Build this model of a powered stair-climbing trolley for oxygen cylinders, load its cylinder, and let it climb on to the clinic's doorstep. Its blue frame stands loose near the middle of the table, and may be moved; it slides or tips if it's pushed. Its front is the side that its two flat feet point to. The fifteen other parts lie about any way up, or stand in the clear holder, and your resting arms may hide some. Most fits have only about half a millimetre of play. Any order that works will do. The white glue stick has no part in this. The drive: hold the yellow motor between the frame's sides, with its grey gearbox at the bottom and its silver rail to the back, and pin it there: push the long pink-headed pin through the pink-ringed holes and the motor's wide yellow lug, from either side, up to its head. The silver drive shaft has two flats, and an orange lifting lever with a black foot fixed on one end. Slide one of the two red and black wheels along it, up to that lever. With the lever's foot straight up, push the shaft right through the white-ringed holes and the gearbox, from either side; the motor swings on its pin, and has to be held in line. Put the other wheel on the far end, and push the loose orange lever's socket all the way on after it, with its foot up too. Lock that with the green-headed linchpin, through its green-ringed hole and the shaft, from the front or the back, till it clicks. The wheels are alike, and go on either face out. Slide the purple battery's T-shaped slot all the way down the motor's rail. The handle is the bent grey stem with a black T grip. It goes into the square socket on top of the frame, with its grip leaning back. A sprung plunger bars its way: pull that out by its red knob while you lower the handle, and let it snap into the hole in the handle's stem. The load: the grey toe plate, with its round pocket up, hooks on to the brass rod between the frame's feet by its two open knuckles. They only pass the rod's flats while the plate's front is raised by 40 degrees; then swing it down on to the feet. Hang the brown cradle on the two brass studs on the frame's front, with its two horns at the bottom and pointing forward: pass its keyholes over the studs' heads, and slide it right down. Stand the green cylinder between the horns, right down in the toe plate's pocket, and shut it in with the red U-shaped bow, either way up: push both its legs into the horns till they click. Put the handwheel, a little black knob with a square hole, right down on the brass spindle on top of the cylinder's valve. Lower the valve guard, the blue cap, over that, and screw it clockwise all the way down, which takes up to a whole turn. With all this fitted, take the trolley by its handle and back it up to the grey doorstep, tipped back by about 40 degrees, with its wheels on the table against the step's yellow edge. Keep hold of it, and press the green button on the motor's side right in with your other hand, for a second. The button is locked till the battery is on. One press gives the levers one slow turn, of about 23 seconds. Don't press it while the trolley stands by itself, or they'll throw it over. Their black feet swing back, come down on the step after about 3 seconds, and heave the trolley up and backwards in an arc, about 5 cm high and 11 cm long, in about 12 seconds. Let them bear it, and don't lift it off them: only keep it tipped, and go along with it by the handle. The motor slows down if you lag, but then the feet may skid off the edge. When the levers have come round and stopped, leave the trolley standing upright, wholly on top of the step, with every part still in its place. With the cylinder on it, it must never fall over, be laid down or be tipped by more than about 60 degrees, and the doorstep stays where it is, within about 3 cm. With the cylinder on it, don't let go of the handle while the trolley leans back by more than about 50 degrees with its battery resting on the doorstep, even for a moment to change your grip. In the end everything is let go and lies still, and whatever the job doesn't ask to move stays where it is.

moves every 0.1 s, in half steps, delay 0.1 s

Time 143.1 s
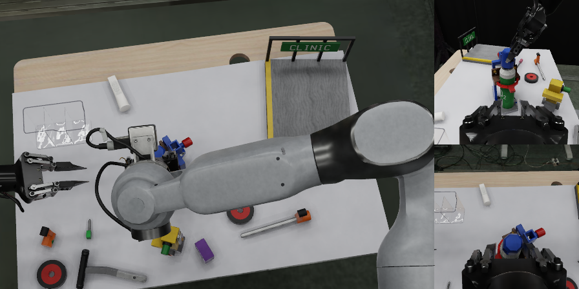C570 R466770349492588547599500517045e559680319 L433772338584550520521502402026e371705239

R504500501498462500500e563520498
R501504496496462501500
R500500500500462502500
R504500501500462500500
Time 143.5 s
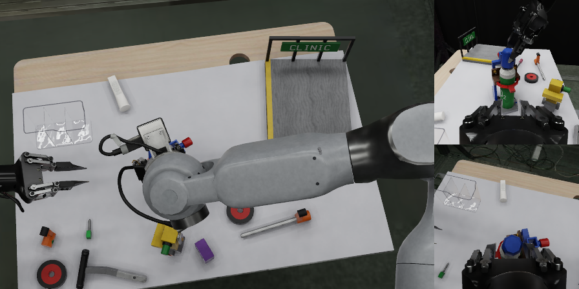C570 R465770348479588542589500545045e571681318 L433772338584550520521502402026e371705239

R504500499498462500500
R506498503500462500500e546498490
R505500505500462500500e540492489
R504502501498462500500
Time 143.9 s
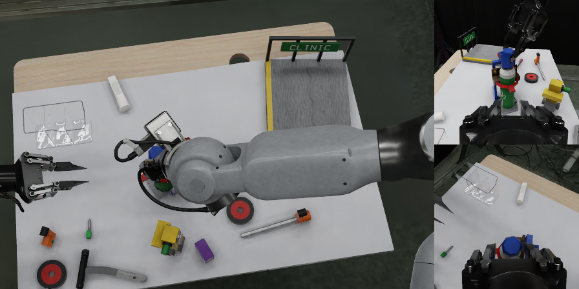C570 R465770347467588534572501570045e579679316 L433772338584550520521502402026e371705239

R507500507500464498500
R507500509500464500500e517470490
R505500507500464500500e509460491
R509500511500464498500
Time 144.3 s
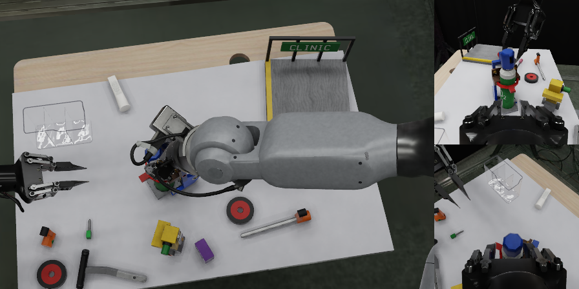C570 R464770346458588523549501587045e583676315 L433772338584550520521502402026e371705239

R507500509500464498500
R509500511500466500500e493464495
R507500509500464500500e480452495
R507500511500464498500
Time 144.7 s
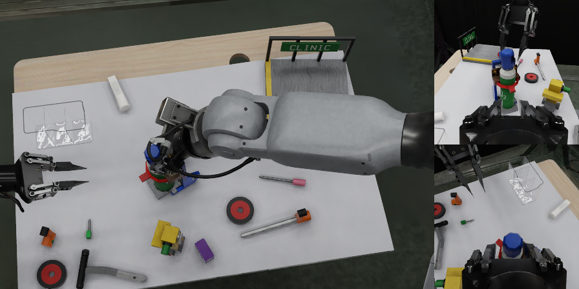C570 R464770346453588509521501598045e582670314 L433772338584550520521502402026e371705239

R505500509500464498500
R505500511502464498500e464466499
R505500511500464500500e460468501
R506498513500480498500
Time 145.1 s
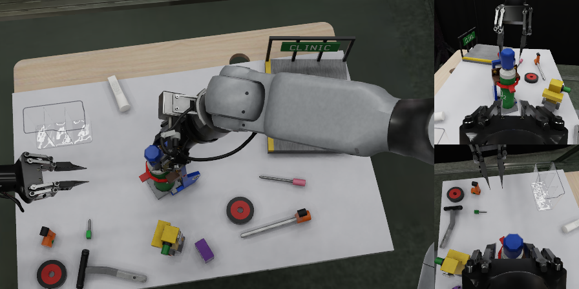C570 R464770344453588495492502600045e577665314 L433772338584550520521502402026e371705239

R506500515
R501498504
R504498503
R504498503
R504500503
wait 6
R499498504
R499498504500502500500
R499498504502502500460
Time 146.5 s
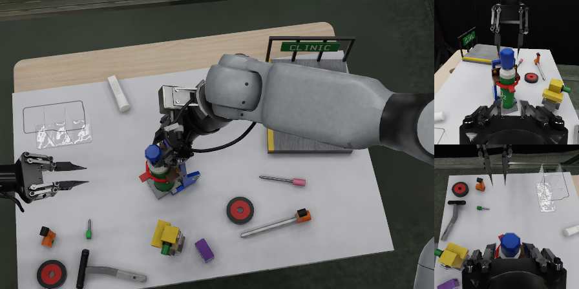C570 R465770347454589495492501600045e575663314 L433772338584550520521502402026e371705239

R498498500502502500460
R498498498500500500467
R498500500500500500469
R498500500500500502469
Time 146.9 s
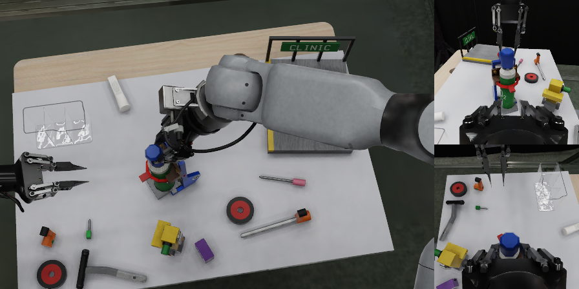C570 R465770347454589496492501600032e575663314 L433772338584550520521502402026e371705239

R498498500500500502469
R498500500500514500490e503492496
R496500499500530500490e507488493
R499500496500534500490
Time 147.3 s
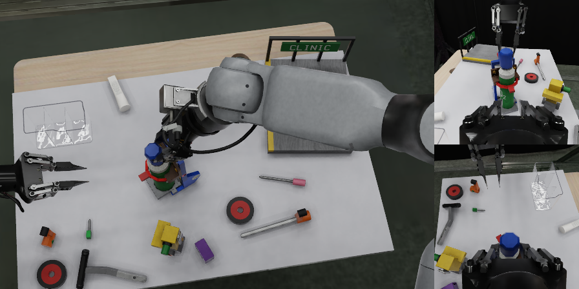C570 R465770348453588501504501600032e576663313 L433772338584550520521502402026e371705239

R501500494500532500490
R499500494500532500490
R499500494500534500490e489474492
R497500492500532500490e479464491
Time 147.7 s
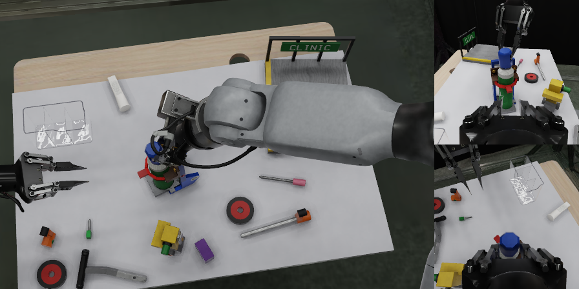C570 R465770348455588513530501595032e578661312 L433772338584550520521502402026e371705239

R501500494502532498490
R499502494500532500490
R497502492500532500490e478486499
R497500494500532500490e472484500
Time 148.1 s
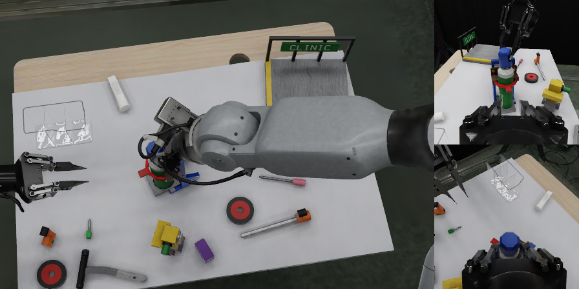C570 R465770349460588525554501584032e574658312 L433772338584550520521502402026e371705239

R499500494500532498490
R499502494500534500490
R495502493500532500490
R497500494500532500490
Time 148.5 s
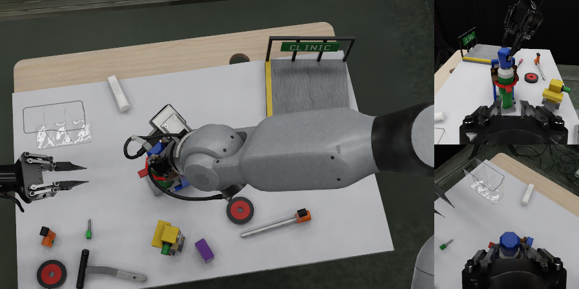C570 R466770350468588534573500568032e570658313 L433772338584550520521502402026e371705239

R497500494500534500490e488538517
R497502494500534500490e491554521
R493502491498532502490
R493500493498532500490
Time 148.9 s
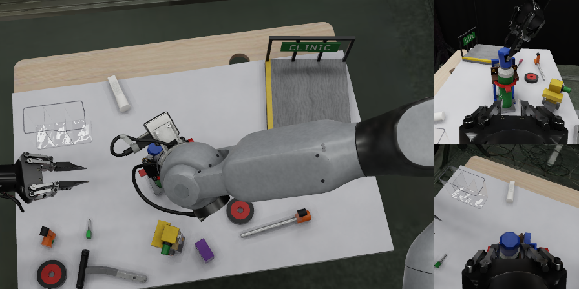C570 R466770350478588542588500547032e566665315 L433772338584550520521502402026e371705239

R495502495500534500490e479560519
R494502497500534500490e485578522
R495502495498534502490
R495500495500534502490
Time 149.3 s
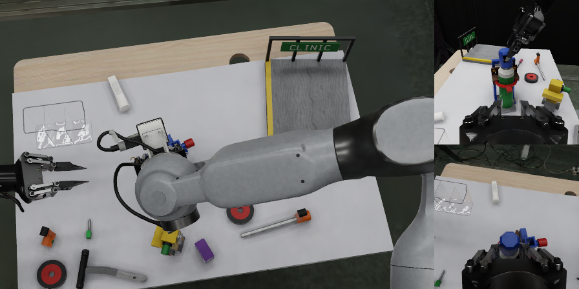C570 R467771350490588546597499523032e561674318 L433772338584550520521502402026e371705239

R497500496500534500490e466554510
R496500497498520500515e485550508
R492502497498506502515
R498500498500502500513
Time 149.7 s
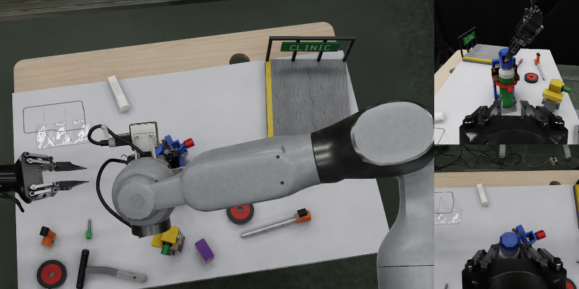C570 R467771350497588547600499508042e556680319 L433772338584550520521502402026e371705239

hold
hold
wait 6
R500498500500486500506 L518518502504500497500
R500496500500472500506 L536534505509500493500
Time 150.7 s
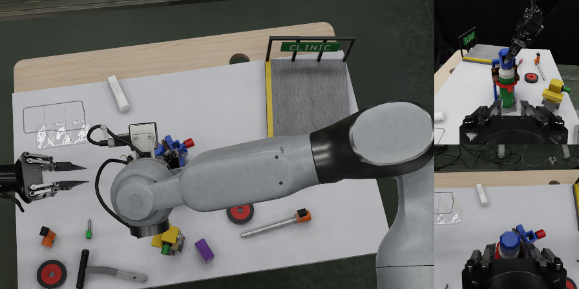C570 R466771349495588547599499512048e558680319 L434772339584549521522504403026e372706240

R504496503500472500500e548512500 L552550503505502491531
R504500501500476500500e542518500 L556554503502502488531
R501502496498478502500 L553556509502500486521
R500500498498486500500 L530540504501500492506
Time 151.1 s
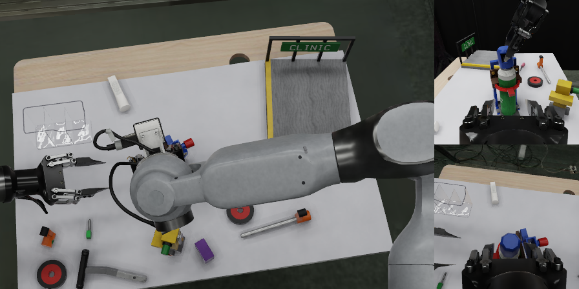C570 R466770349486588545595500531052e565681319 L444782341588541523522507403056e374711244

R502498500500486500500 L531538506499500492500
R500498500500480500500 L540542515502498488500
R506500501500480500500e533512496 L553550513500500486500
R504500501500488500500e522516499 L531536506497500490500
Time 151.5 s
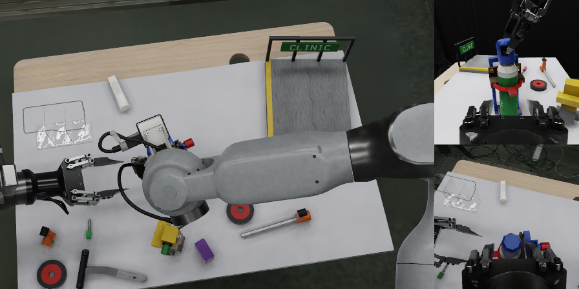C570 R466769350481588543591499542052e569681319 L452790343591534523522506403057e377718249

R501502496498490500500 L525528507497500492500
R498500498500488500500 L527526512499500494500
R502498500500490500500 L531526508499502494500
R502500498500492500500 L523520507499500494500e521536509
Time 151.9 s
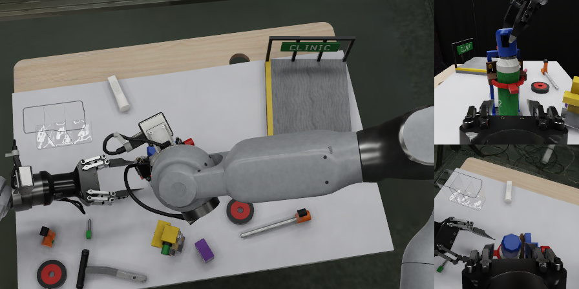C570 R465770349478588541587500549052e572683318 L458794345593530522522504402057e382724253

R502500500500492500500 L515518506499500494500e518532504
R504502501500494500500 L513512506
R504500501500496500500 L513510506
R504502499500494500500 L513508506501500496500
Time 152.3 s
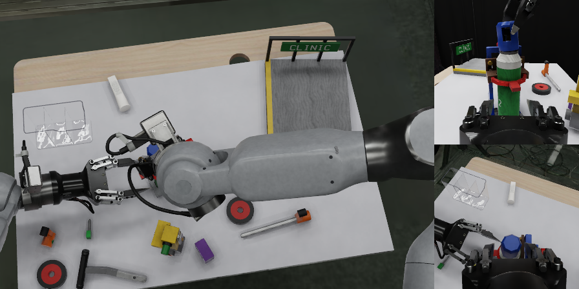C570 R465769349475588540585500552052e574683318 L461797346594527522522503402057e385729255

L514512504
R504502499 L508510501
R500502498498482498500 L502504500
R500502498498468498500
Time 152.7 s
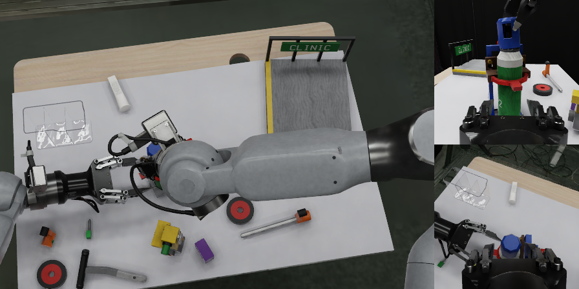C570 R464770348472589537581500559052e576682317 L462798347594526522522503402057e386730256

R509500505500468500500
R508500503500466500500 Le505512495
R506502501500466500500e520458488 Le505512495
R506502503500468500500e510448489
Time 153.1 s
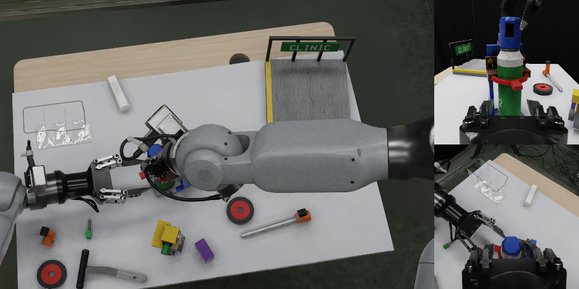C570 R464770348463588529563501578052e582680316 L462798347594526522522503402057e386731255

R509500507500468498500
R509502507500468498500
R507504505500468498500
R507504505500466498500e493456493
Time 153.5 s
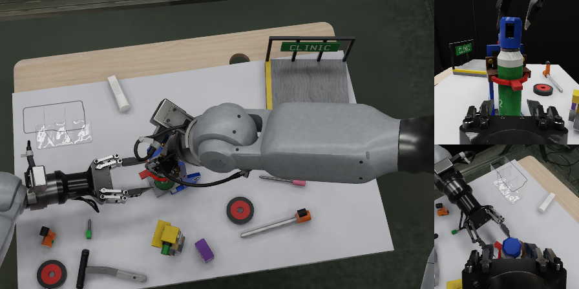C570 R464769347457588519541501591052e583674314 L462798347594526522522503402057e386731255

R509502507500466498500e487450492
R509500507500468498500
R507502507500468500500
R505502505500466500500e470462498
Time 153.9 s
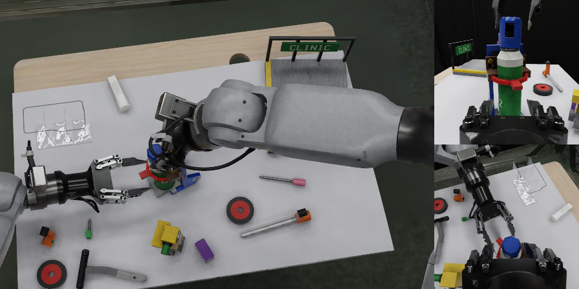C570 R464769347453588507515501599052e580667313 L462798347594526522522503402057e386731255

R507504507500468498500e460458497
R509504511503468496500
R507504511500482498500
R505502509
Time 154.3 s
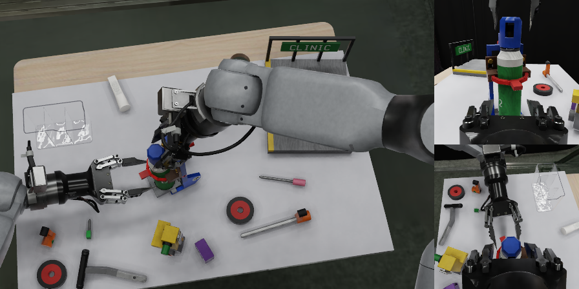C570 R465770347453588497495501600052e575663313 L462798347594526522522503402057e386731255

R504502503
R504504499
R504504499
hold
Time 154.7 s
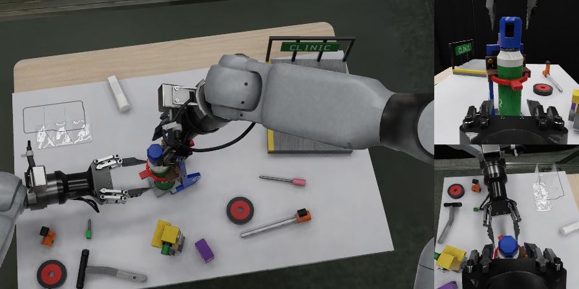C570 R465770348453588497495501600052e574663314 L462798347594526522522503402057e386732255

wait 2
R502500498500498500495 L514504504
R503500496502498500495 L524506505
R502498498502498500500 L526504505
L522504503
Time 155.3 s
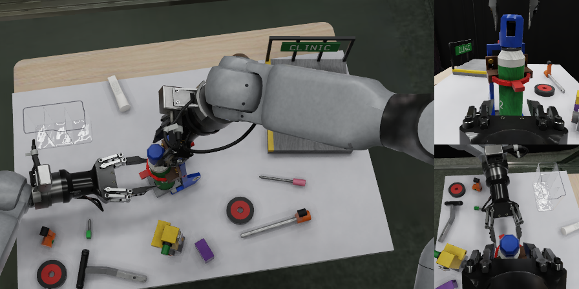C570 R465770347454588497493500600047e574662313 L465799348594526522522503403057e387732256

Re490484497 L520504503
Re488484496 L518504500
L516504500500502500500
L514502500
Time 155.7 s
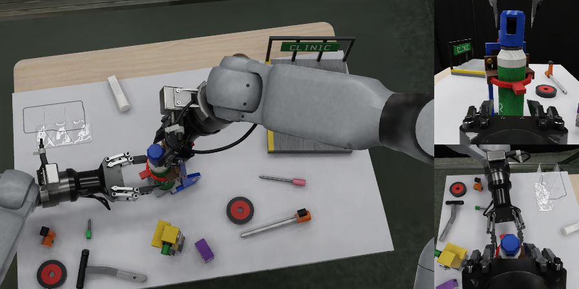C570 R466770347454588496493500600047e574661313 L469800348594526522522503402057e388733257

R498500502500500500460 L508500501500502500483
R498498502500500500460 L500500502500500500483e504508499
R500498502500500500465 L500498502500500500488e503508496
R500500500500500500468
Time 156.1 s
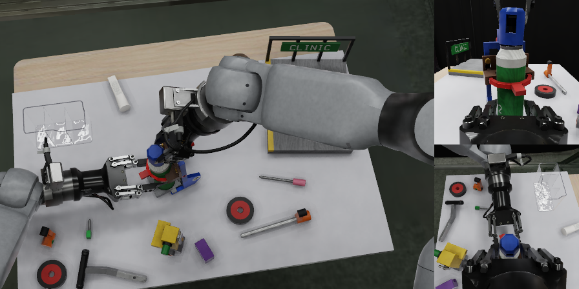C570 R465770347454589496493500600033e573661313 L470800348594526521521503402044e389734257

R500500500500500500468
R500498500500500500468
R500500502500514500490 L500498500500500500507
R500500502500530500490
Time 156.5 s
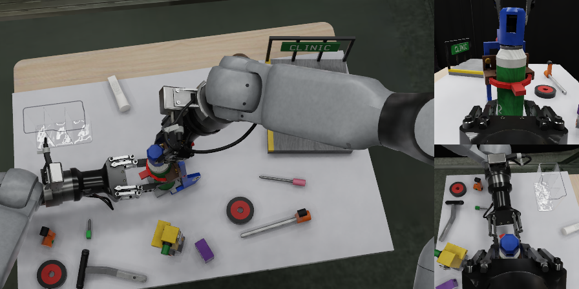C570 R465770347454589498497501600033e574660313 L470800348594526521521502402044e389734257

R500500500500534500490
R500500498502532500490e505482493
R500500498502532500490e495474491
R502500498502532500490
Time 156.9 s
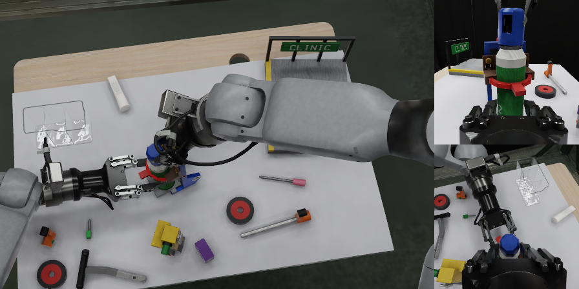C570 R465770348454588510523500597033e576659312 L469800348594526521521502402044e389734257

R502500500500532500490
R500500500500534500490e486484496
R500500500500534500490e478478495
R502500500502532498490
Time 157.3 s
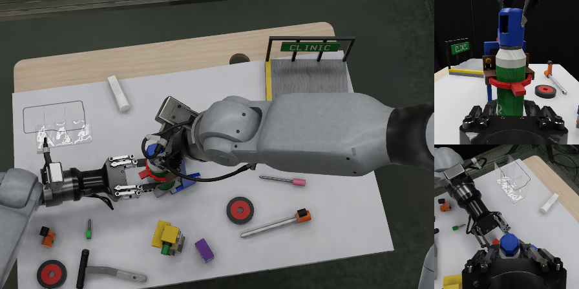C570 R465770348458588521547501588033e574657311 L469800348594526521521502402044e389734257

R502500500500532498490
R500500500500532498490
R500500500502532500490
R500500500502532500490
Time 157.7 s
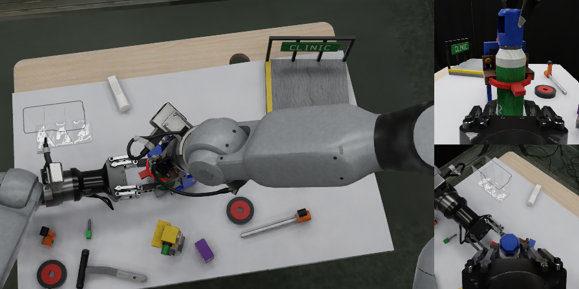C570 R465771349465588531567500574033e570656312 L470800348594526521521502402044e389734257

R500500502500534500490
R500500502500534500490e490536517
R500500502502534500490e495550520
R500500500500534500490
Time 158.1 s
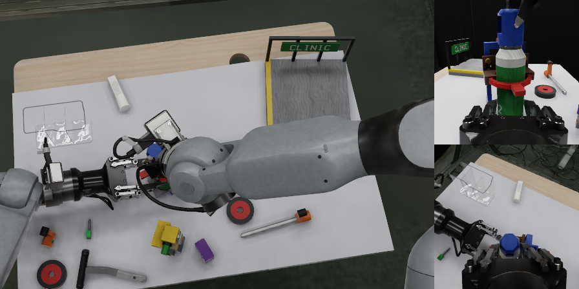C570 R466771349474588539584500555033e566660314 L470800348594526521521502402044e389734257

R500500500500534500490
R499500504500534500490e485560518
R499500504500534500490e491576521
R499502504500536502490 Le504510497
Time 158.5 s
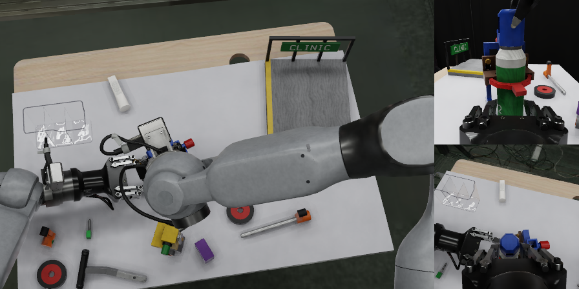C570 R466771349485588545595500532033e562668317 L470800348594526521521502402044e389735257

R499500504500520500490 Le504510497
R501500504e499520504
R501500504e508518503
R501500504
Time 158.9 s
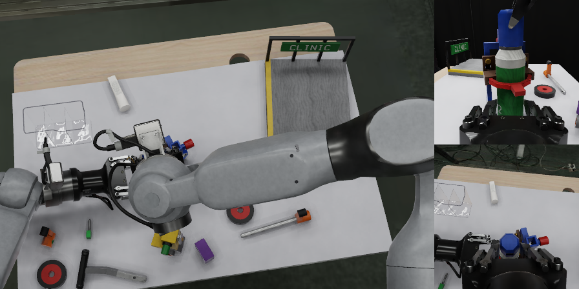C570 R466771349488588546597500524033e561674318 L469800348594526521521503402044e389735256

R503500504
R503500504
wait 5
R502500502500500500518 L500500502500500500518
R500500500500500500518 L500500500500500500518
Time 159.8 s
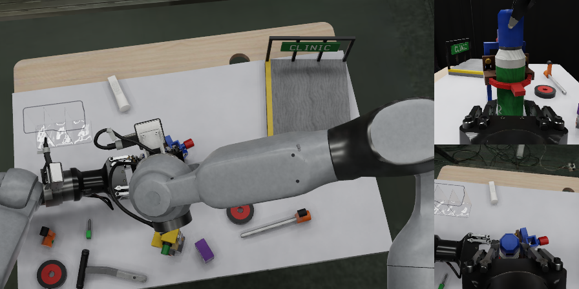C570 R466771350489588546597500524033e561675318 L470800348594526521521503402048e389736256

R500500500500500500516 L498504500500500500513
R498500498500500500505 L498504498
L498504498
R499500496 L498504498
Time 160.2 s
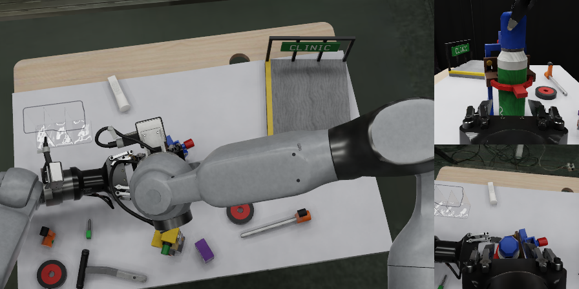C570 R466771350489588546597500523049e562674318 L470800349594525521521503402061e389735256

R499500496 L498504498
R500476482 L477500493
R504452470 L455494488
R499454474502482502500e540510499 L435486491496500512500
R500474484500468500500e559526500 L430478493495500524500
R506496487498468500500 L434462493497500526500
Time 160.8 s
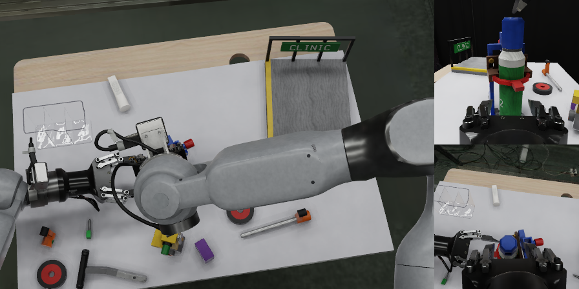C570 R468764347485588544594499533049e568674318 L459797347592533520521502402061e385730253

R497492492500468502500 L439460488495500526500
R503496492500476502500 L453472488495502522500
R504498497500478500487e537514495 L453470492498500516500
R503498496498472500486e537514493 L447468487498500514500
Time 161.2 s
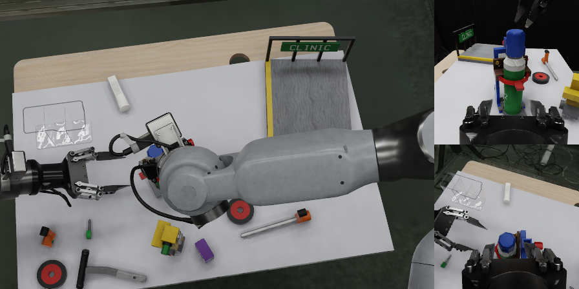C570 R469763347476588541586499551046e577676316 L449789346587546519521502402061e378721249

R501498496498476502490 L443470488498498512500
R504496501500472500500 L469484494499500506500
R504498499500464500500 L490498497
R511500506500464500500 L498504498
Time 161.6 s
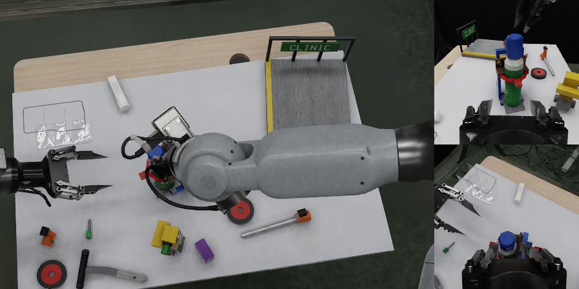C570 R469763347467588534572500569036e584676314 L442785344584550520521503402061e376716246

R513500508500466500500e530468484 L496504499
R513502508498466500500e520454483 L496506497
R515498512500464500500 L496506497
R514502514500464500500 L496506497
